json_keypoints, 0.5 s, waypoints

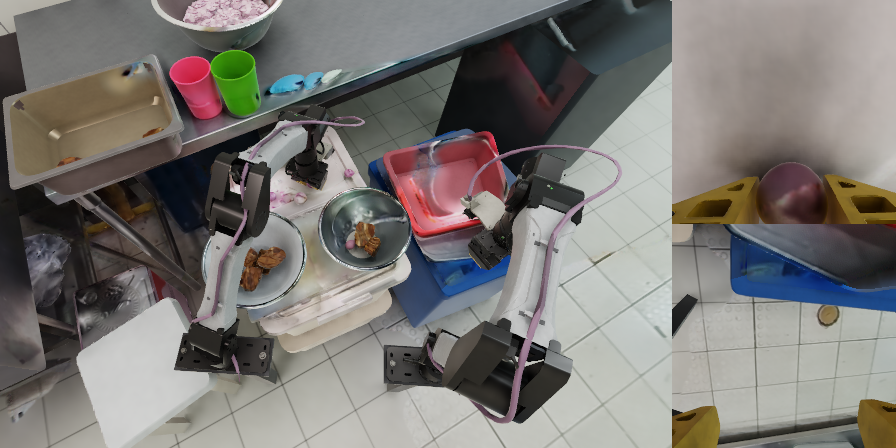R 211 -330 182, 15 -13 -98, 56 -80 19, 60. L 455 77 18, 9 -3 -100, -34 -94 0, 27. Camera -100 -28 840, 46 3 -88, 6 -100 0
{"right": {"points": [193.4, -314.8, 299.2, 188.5, -298.1, 173.9, 233.7, -362.7, 189.2]}, "left": {"points": [444.5, 80.4, 137.0, 447.3, 54.3, 17.5, 463.3, 98.8, 17.6]}}

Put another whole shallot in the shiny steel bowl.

{"right": {"points": [193.4, -314.6, 299.2, 188.6, -298.1, 173.9, 233.5, -362.2, 189.1]}, "left": {"points": [371.5, 38.1, 291.9, 377.4, 21.4, 172.8, 386.2, 39.4, 172.4]}}
